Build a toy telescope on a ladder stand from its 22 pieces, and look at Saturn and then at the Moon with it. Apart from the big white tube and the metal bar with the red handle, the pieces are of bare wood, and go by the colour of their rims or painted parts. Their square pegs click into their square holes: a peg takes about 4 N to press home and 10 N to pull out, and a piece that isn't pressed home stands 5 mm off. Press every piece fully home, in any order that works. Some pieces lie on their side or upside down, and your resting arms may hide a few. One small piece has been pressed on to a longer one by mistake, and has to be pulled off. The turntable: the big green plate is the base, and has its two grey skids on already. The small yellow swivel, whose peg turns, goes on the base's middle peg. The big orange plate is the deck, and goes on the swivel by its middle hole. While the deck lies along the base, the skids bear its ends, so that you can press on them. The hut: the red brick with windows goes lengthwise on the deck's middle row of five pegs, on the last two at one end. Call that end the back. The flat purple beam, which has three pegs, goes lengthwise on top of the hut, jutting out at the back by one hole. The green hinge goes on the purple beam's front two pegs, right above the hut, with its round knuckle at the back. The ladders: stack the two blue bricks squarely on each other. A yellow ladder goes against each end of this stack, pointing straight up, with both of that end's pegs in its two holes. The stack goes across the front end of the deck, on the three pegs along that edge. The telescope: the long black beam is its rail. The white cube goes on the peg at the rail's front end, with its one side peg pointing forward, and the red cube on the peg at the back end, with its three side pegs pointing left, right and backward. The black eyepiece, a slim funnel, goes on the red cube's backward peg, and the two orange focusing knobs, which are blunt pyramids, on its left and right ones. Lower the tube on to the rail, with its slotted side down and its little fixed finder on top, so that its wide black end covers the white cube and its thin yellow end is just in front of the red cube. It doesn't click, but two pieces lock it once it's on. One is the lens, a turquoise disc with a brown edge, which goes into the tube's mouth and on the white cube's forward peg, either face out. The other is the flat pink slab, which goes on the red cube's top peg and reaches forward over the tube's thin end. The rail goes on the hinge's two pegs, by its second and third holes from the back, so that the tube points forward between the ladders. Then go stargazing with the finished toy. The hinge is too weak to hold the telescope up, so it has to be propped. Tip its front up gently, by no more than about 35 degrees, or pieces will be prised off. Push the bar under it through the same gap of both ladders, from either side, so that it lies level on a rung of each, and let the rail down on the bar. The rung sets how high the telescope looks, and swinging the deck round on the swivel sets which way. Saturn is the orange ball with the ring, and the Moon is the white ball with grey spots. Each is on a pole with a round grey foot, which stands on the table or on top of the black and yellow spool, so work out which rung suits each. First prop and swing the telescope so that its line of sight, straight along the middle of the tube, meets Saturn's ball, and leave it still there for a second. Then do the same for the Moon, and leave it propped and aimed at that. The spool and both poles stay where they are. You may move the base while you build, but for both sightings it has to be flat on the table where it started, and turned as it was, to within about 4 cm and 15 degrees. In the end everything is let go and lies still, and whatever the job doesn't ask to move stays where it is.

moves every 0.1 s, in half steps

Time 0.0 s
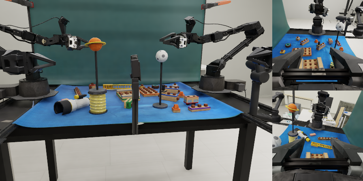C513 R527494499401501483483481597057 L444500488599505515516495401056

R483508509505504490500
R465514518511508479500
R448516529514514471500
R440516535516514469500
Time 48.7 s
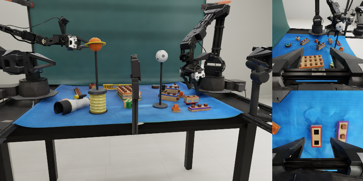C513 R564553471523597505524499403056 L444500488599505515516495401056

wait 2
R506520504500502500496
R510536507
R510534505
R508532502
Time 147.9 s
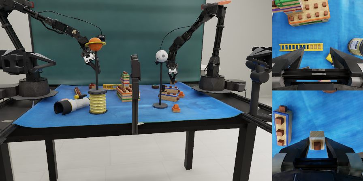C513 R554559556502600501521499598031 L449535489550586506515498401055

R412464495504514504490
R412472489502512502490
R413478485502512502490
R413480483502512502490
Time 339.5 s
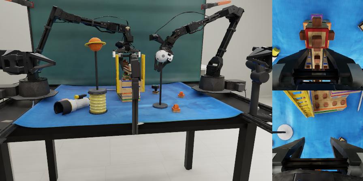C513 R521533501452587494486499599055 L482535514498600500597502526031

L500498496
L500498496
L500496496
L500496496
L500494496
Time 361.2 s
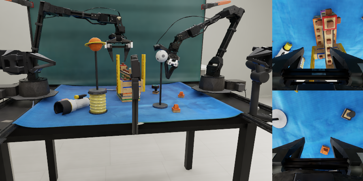C513 R537544503474597496509506599056 L471522510501600496598500518055

R555532515499522478500 L427480508504526500500
R555532515499520478500 L423488520504524500500
R557532513499520478500 L420494530502522500500
R557530513499522478500 L418498531502520500500
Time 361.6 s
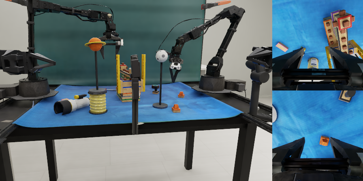C513 R546549505486599498522505597056 L458519513501600498600499501055

R555530513501524480500 L420502528502520502500
R555532513501522480500 L420506526502520502500
R555536513501520480500 L419510523502522502500
R553536513501520480500 L419514521502522502500
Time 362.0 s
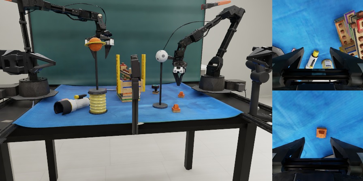C513 R554554506497600499534502594056 L444519517501600499599499486055

R537526510503514486500 L421518524502522502500
R522514505500508492500 L421522522502522502500
R512508505500502494500 L423526522502520502500
R512508505 L423530524502520502500
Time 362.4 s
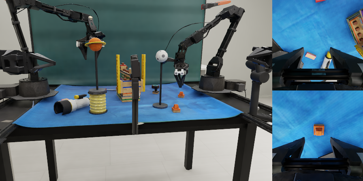C513 R557556507500600500538501593056 L430521521501600501596499471055

R510506505 L424534526500520502500
R508506504 L424538526500520504500
R508506504 L428540528500518504500
R504502500 L434542528500516504500
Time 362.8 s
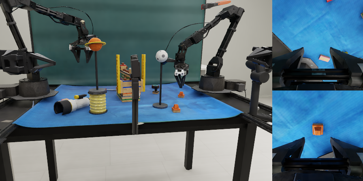C513 R558557507501600500538500592056 L418526526501600502591500458055

L442540529498514504500
L457532522498510502500
L465528518498506502500
L471526516498506502500
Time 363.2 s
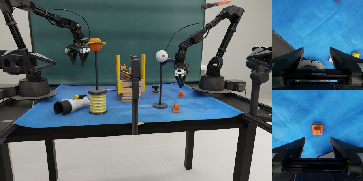C513 R558557507502600500538500592056 L410530530500600503588501452055

L475526515
L479524513498504502500
L481522509
L484520507
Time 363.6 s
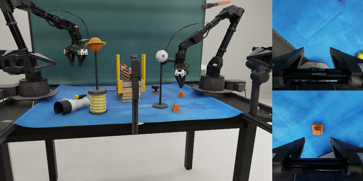C513 R558557507502600500538500592056 L407532532501600503586501449055

L484520507496502504500
L485520509
L486522507496502502500
L490522503
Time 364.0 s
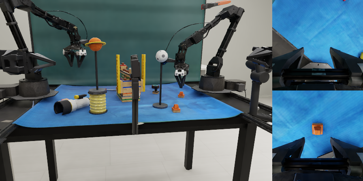C513 R558557507502600500538500592056 L405533533501600504585502448055

L496518502
L498518498494500502500
L500516500
L498518498494500504500
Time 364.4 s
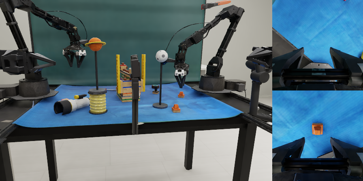C513 R558557507502600500538500592056 L404533534500600504585502447055

L498518498494498504500
L498512500
L498508500
L500504500
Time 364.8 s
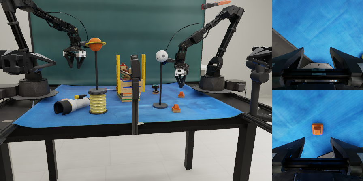C513 R558557507502600500538500592056 L404535534499600502585502448055

hold
hold
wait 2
R500522502500502500496
R500540500
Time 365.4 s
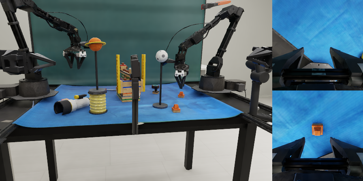C513 R558559507502600500538500592054 L404535534499600501585501448055

R500540500500502502500
R500536500
R500532500
R502530500
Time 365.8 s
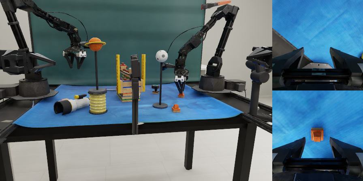C513 R558565507501600500539500592053 L404535534499600501585501448055

R500520500
R500516500
R502516500
R502518500
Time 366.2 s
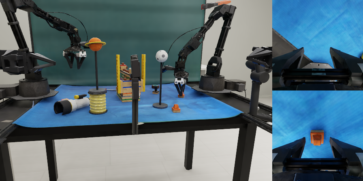C513 R558568507501600500539500592053 L404535534499600501585501448055

R500518500
R500518500
R502512500
R502506500
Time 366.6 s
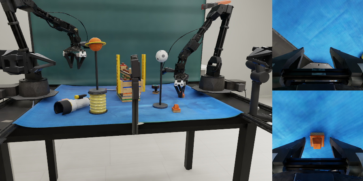C513 R558570507501600500539500592053 L404535533499600501585501448055

hold
hold
hold
R502502500500502500467
R502502500500502500467
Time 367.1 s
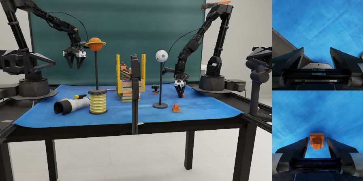C513 R558571507501600500539500592035 L404535533499600501585501448055

R502500500500500500481
R500500500500500500490
R500500500500500500490
R500500500500500500490
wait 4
R500484500
R498470500
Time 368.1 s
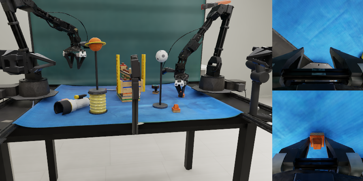C513 R559570508502600500540499592030 L404535533499600501585501448055

R490452501
R478442503
R454444507500496502490
R433450516500494502490
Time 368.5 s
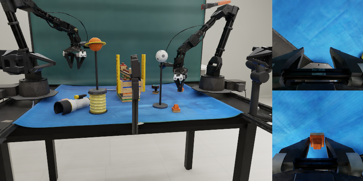C513 R555561508503600500538499592030 L404535533499600501585501448055

R423456520500492504490
R420462526500492504490
R420464530500492502490
R418464531500494502490
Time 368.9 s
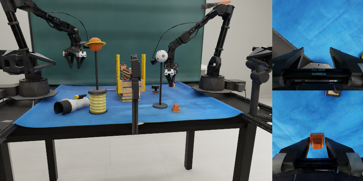C513 R543556512503600500534500594030 L404535533499600501585501448055

R418466535500494504490
R420468540500492504490
R421468544500492504490
R423470548502492504490
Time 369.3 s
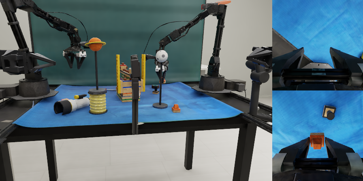C513 R531552519503600499529500596030 L404535533499600501585501448055

R425470552502492504490
R427470554500494504490
R429472558500494504490
R430474562502492504490
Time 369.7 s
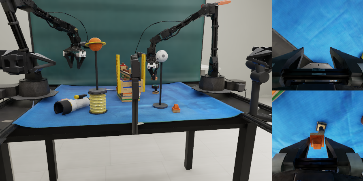C513 R520549528503600499525500597030 L404535533499600501585501448055

R432474562502492504490
R434474564502492504490
R434476566502490506490
R436476569502490506490
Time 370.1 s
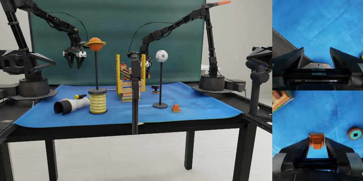C513 R510548539503600500519500598030 L404535533499600501585501448055

R436480571502490506490
R438482571500490506490
R440482571502490506490
R438486569502490506490
